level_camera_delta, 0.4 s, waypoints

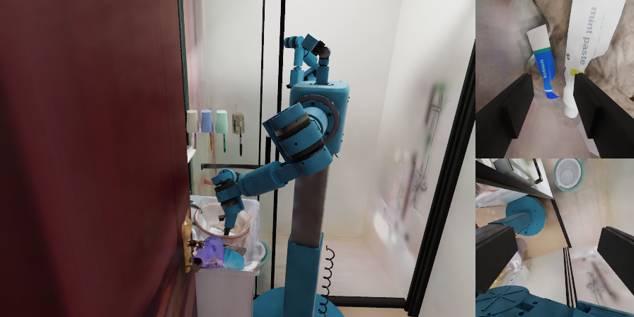R 322 236 1615, -2 100 -4, 40 5 92, 72. L -56 836 1225, -23 97 4, 3 -3 100, 37. Camera 795, 0 34 94, 100 0 0

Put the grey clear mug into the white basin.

R500500500 L470372571522458481499
